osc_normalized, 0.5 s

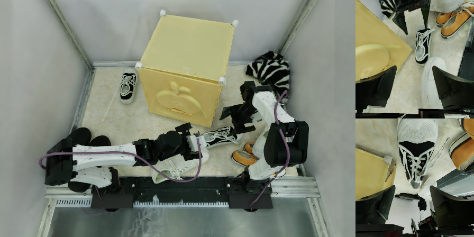R 249 -220 120, -5 24 -97, -96 -28 -2, 85. L 157 -61 194, 48 -79 -37, -85 -33 -40, 85. Camera -172 -5 945, 49 2 -87, 0 -100 -2

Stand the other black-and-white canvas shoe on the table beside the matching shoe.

[0.000, 0.000, -0.001, 0.004, 0.007, -0.003, -1.00, -0.055, 0.132, -0.025, -0.143, -0.044, -0.054, -1.00]
